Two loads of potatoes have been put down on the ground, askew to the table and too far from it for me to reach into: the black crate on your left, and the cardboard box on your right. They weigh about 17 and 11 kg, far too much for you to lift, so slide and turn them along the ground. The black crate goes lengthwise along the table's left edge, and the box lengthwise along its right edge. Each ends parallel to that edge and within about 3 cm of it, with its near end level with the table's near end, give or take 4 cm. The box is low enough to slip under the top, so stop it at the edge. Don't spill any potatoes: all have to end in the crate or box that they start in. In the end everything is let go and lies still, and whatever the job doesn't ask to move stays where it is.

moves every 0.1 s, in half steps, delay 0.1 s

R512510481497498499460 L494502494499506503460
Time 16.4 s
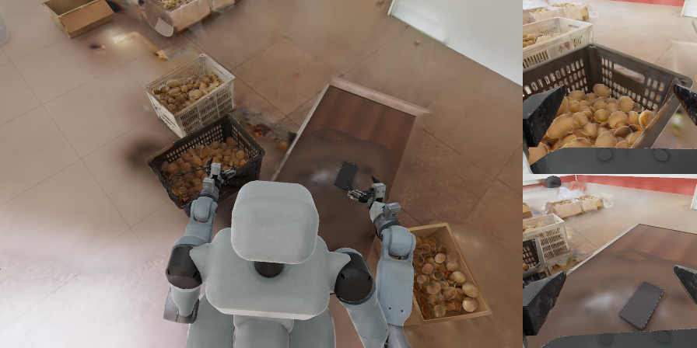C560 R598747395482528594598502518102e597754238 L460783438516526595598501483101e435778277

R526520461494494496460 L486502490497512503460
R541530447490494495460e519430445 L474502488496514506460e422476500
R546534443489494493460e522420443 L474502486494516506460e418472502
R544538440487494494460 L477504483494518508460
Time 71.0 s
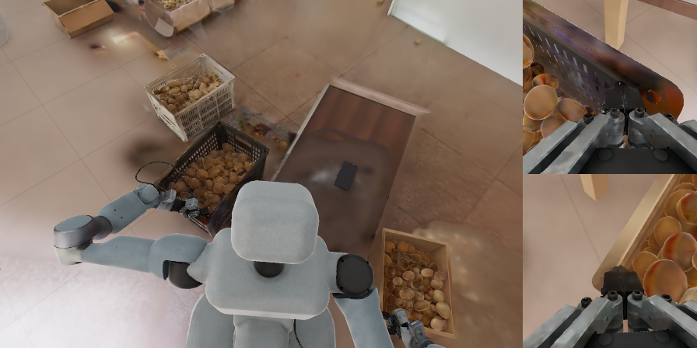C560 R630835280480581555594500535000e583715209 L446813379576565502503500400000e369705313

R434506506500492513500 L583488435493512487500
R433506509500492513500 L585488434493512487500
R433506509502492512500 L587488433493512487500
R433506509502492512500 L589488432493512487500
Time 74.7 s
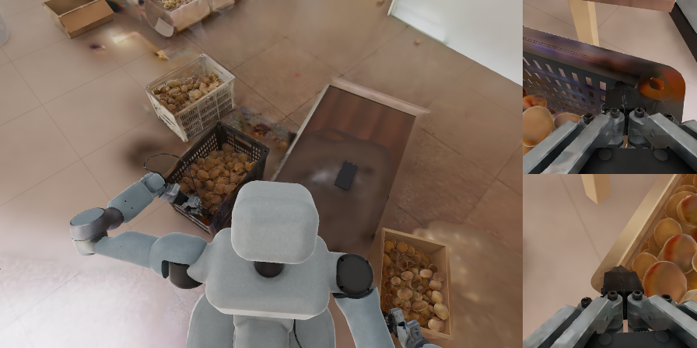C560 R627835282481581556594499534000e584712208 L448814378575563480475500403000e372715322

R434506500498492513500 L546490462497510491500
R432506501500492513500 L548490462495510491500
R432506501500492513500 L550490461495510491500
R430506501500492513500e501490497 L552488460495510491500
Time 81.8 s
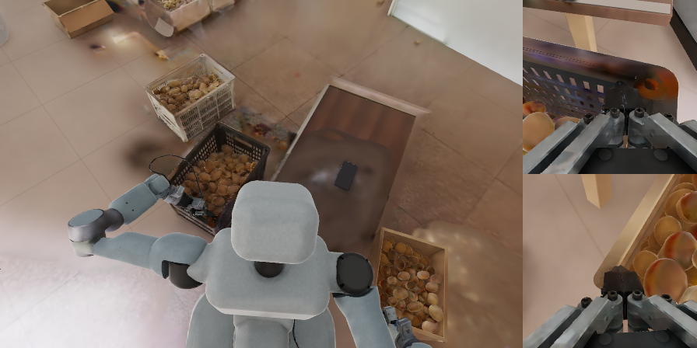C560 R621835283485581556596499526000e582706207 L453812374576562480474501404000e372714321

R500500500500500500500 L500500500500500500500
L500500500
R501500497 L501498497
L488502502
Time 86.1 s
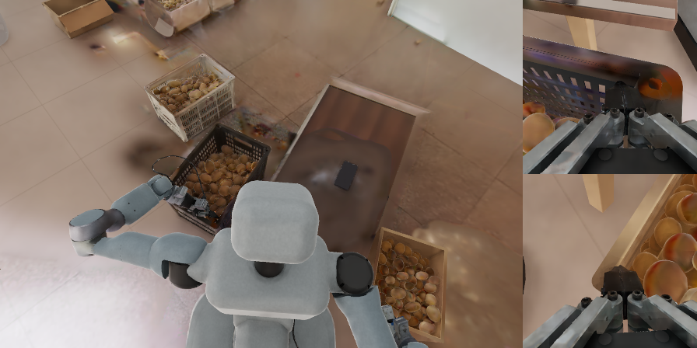C560 R618835285485581557597500525000e584704207 L456813374576562480475500403000e372714321

R434496517504490511500 L556482459496512489500
R432496518505492513500 L557480458496512489500
R430494518505492513500 L559480458495512487500
R430494518505492513500 L561480457495510487500
R430496518505492513500 L563480456495510487500
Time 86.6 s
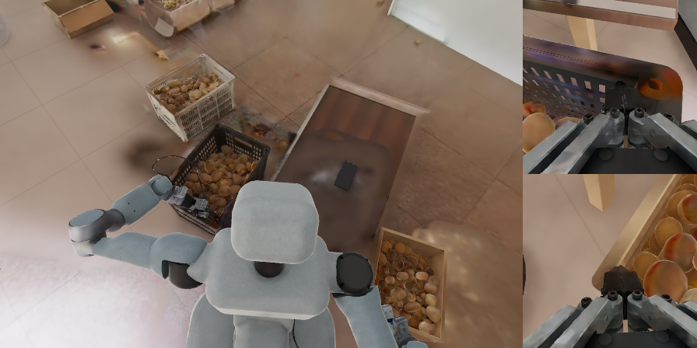C560 R618835285485581557597500525000e584704207 L456813374576563480475500403000e372714321

R431496520504492511500 L563480456495512487500
R433496520502492512500 L563480456495512487500
R433496520502492512500 L563480456495510487500
R433496520505492513500 L565480456495510487500
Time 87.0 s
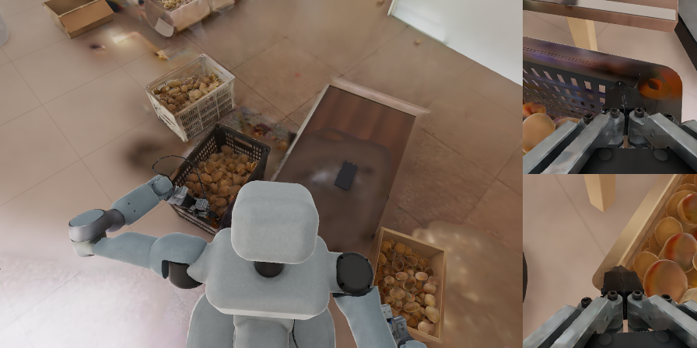C560 R617835285486581557597500524000e583704207 L457813374576562480475500403000e372714321

R431496520505492513500 L565480456495512487500
R500500500500500500500 L500500500500500500500
L500500500
R499500498 L511496496
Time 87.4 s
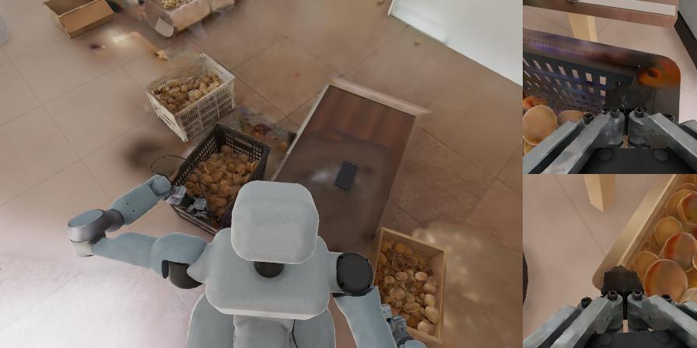C560 R617835285486581557597500524000e583704207 L456813374576562481475500403000e372714321

hold
hold
hold
hold
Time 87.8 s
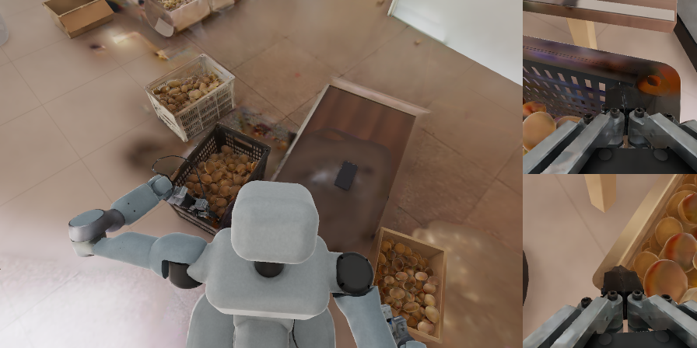C560 R617835285485581557597500525000e583704207 L456813374576562480475500403000e372714321

R481500507501498504500 L518496485499504498500
R464498513503496508500 L537492472498506494500
R450496516503494509500 L544488468497506492500
R436494518504492511500 L554484462494510489500
R435494519504492511500 L556484461494510489500
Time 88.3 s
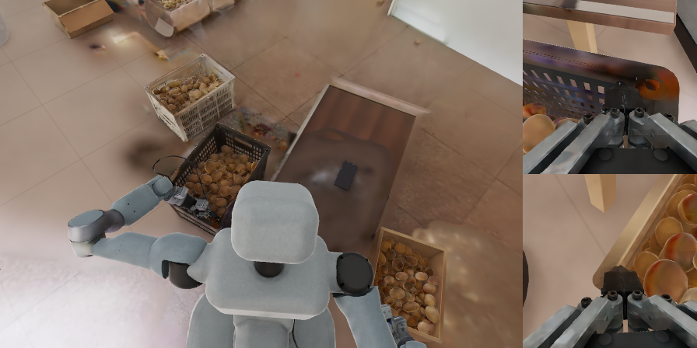C560 R617835285486581557597500524000e583704207 L457812374576562481475501403000e372714320

R433494520505492513500 L558482460496510489500
R433494522505492513500 L560482460496510489500
R433494522505492513500 L560482460496510489500
R431494522504492511500e507492502 L562482459496510489500
R431494522504492511500e507490502 L564482458496510489500
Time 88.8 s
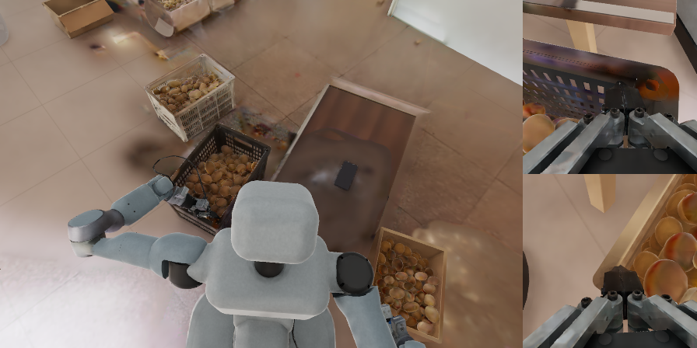C560 R617835285486581557597500523000e583703206 L457812373576563480475500403000e372714321

R431494522505492513500 L564482458495510487500
R431494522505492513500 L566482459495510487500
R431494522505492513500 L568482459496510489500
R432494524505492513500 L568482459496510489500
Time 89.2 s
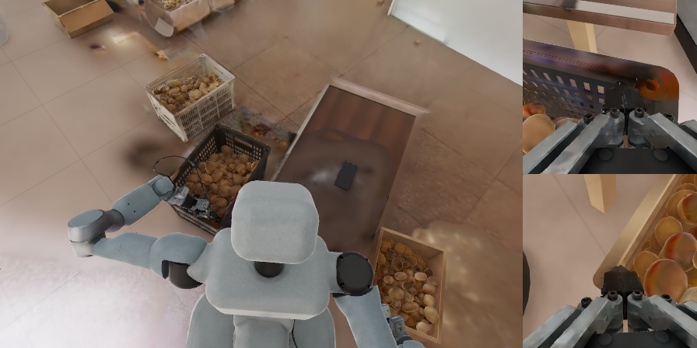C560 R616835285487581557597500523000e583702207 L458812373575563480475500403000e372714320

R434494523505492513500 L568482459495510487500
R500500500500500500500 L500500500500500500500
L500500500500500500500
R501500497 L518498491
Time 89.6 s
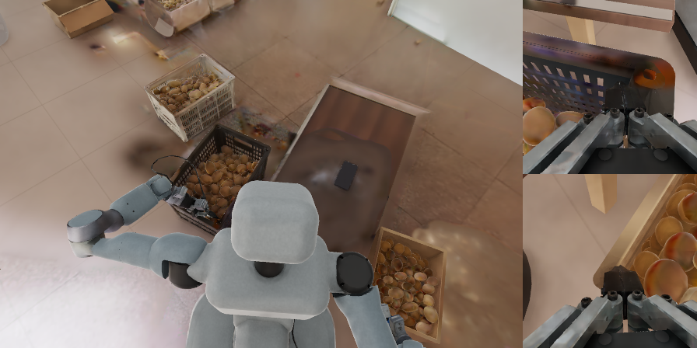C560 R615835285487581557597500522000e583702206 L457812373575563480475500403000e372713320

L503500497
hold
hold
hold
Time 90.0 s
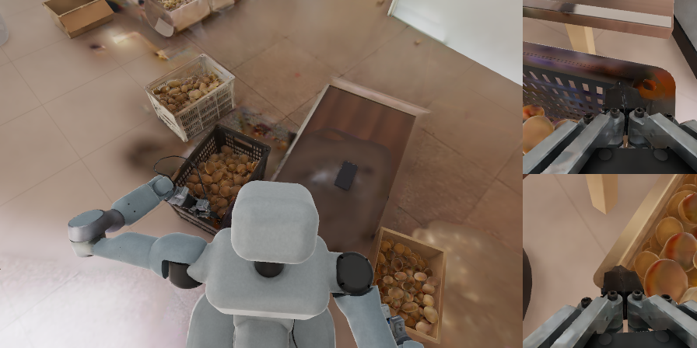C560 R615835285486581557597501523000e583703207 L458812373576562480474500403000e372714321

R501506497 L501512508
R504512494497502499500 L500522517501498502500
R484510503499500503500 L518510498500500500500
R463504509500496506500 L536494477498504494500
R449502512501494508500 L546486467497508491500
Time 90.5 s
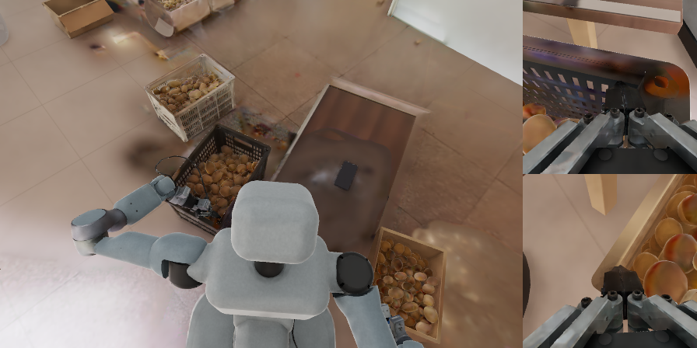C560 R615835286486580558597500523000e583703207 L459814374576562480475500403000e373716322

R437500514502492512500 L558482460496510489500
R435498515502492512500 L558482460496510489500
R433498513502494512500 L562480459495512487500
R433498515502494512500 L562480459495510487500
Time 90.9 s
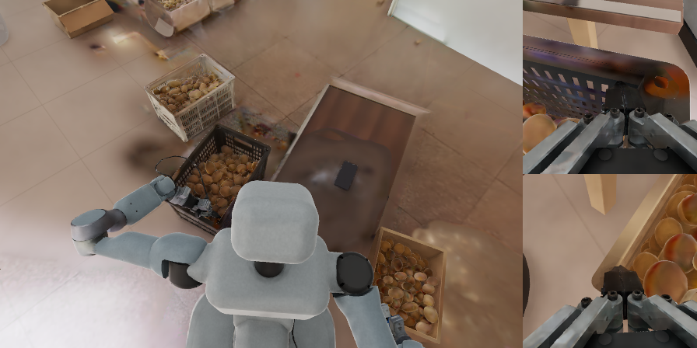C560 R615835286487581558597500522000e583703207 L459814374576562480475500403000e373715322

R431498516502492512500e507494502 L564480458497510486500
R429498517503492514500e510494503 L564480458497510486500
R429498517505492513500 L566480458495510487500
R428498517505492513500 L567480457495510487500
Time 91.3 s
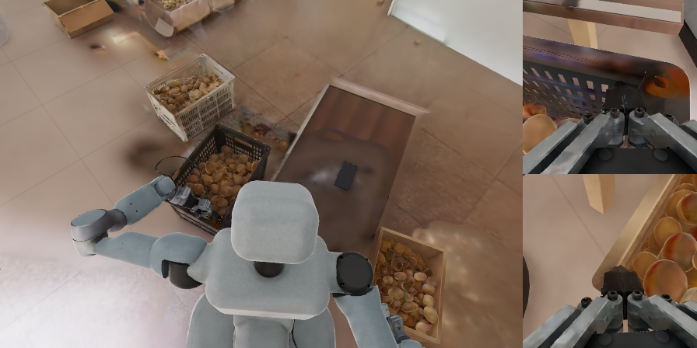C560 R615835286488581558598499521000e583702207 L459814374576562481475500403000e373716322

R428498517503492514500 L567480457495510487500
R428498519503492514500 L567480457495510487500
R426498520503492514500 L567480457495510487500
R426498520505492513500 L567480457496510489500
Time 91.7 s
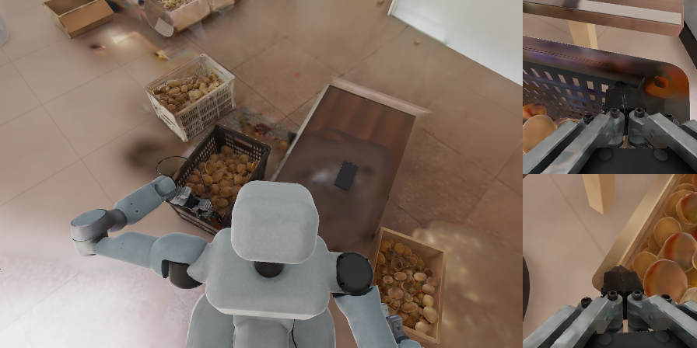C560 R615835286488581558598499521000e583702206 L460814374576562481475500403000e373716322

R424498520505492513500 L567480457498510488500
R424498520505492513500e507496502 L567482457497510486500
R500500500500500500500 L500500500500500500500
L500500500500500500500
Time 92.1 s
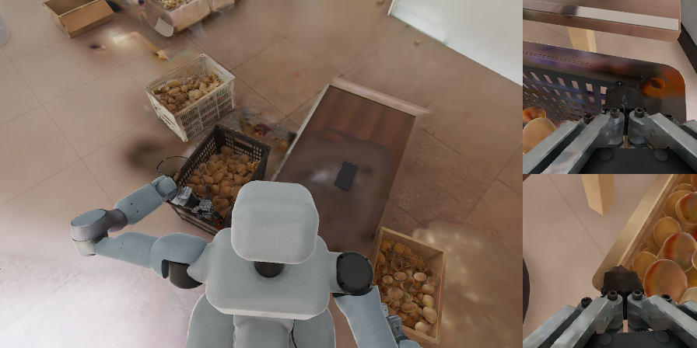C560 R615835286489581558598499520000e583701206 L459813374576562480475500403000e373716322

R501500497 L531498485500504494500
L522498484499504496500
L497500497
hold
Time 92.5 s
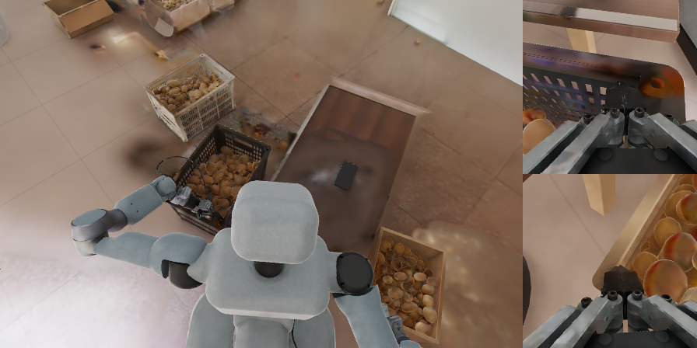C560 R615835286488580558598500520000e584701207 L461813373577560479474500404000e373716322

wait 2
R482498509499496504500 L515496488
R463496515500492506500 L530492477497502499500
R449494518501492510500 L542486468496506495500
R436492523505490513500 L554480462496510489500
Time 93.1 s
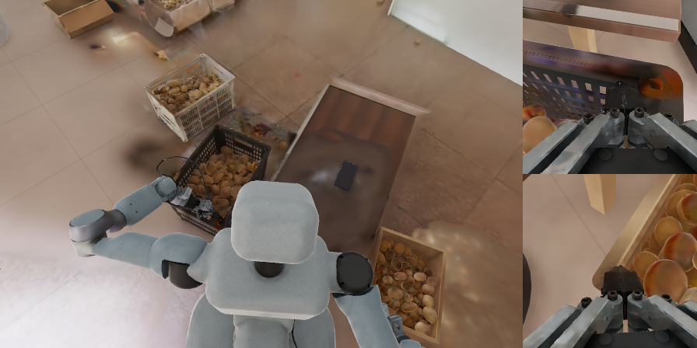C560 R615835286488581557598500521000e585701207 L461813373576562481475500403000e372715321

R434492523507490513500 L556480461497512486500
R433492522507492513500 L557480463497512486500
R432492524507492513500 L559480462497510486500
R432492524505492513500 L561480462497510486500
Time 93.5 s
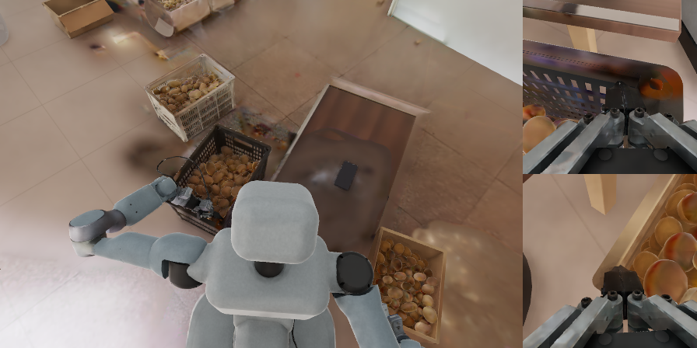C560 R614835286488581557598500521000e585700207 L461813373576563481476500403000e372715321

R432492524505492513500 L561480462497510486500
R432492524504492511500 L562480461495510487500
R432492524506492511500 L564480460495510487500
R433492526507492513500 L564480460497510486500
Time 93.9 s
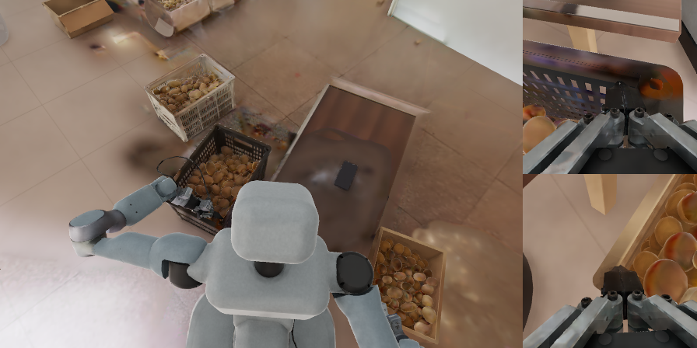C560 R614835286488581557598500520000e584700207 L461813373576563481476500403000e372715321

R431492527507492513500 L566478459497510486500
R431492527505492513500 L568478459495510487500
R429490527505492513500 L566480459495510487500
R429490527507492513500 L566480459495510487500
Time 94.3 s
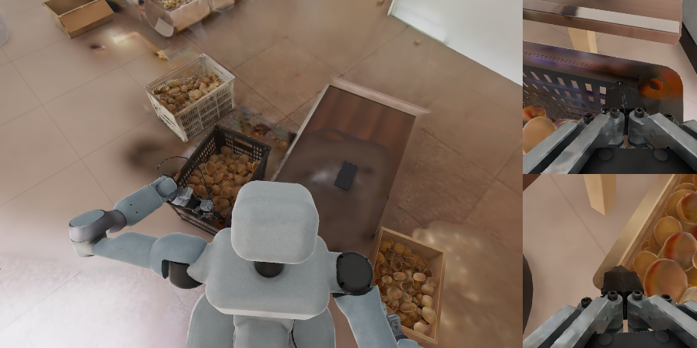C560 R613835287489581557598500520000e583700206 L462812373576562481476500403000e372715321

R431492527507492513500 L566480459497510486500
R500500500500500500500 L500500500500500500500
R500500500
R499500498 L497498497
